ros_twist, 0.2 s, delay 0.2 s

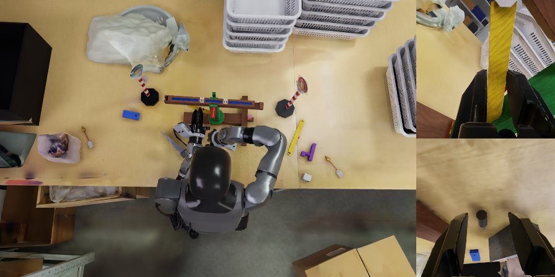R 226 38 42, 4 44 -90, -99 17 3, 39. L 316 82 156, 100 2 0, 1 -68 73, 18. Camera -48 9 1340, 21 2 -98, 10 -100 0

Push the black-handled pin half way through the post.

right_twist: {linear: {x: 0.011, y: 0.074, z: -0.040}, angular: {x: 0.19, y: -0.06, z: 0.07}}
right_gripper: {position: 0.039}
left_twist: {linear: {x: 0.000, y: 0.000, z: 0.000}, angular: {x: 0.00, y: 0.00, z: 0.00}}
left_gripper: {position: 0.000}
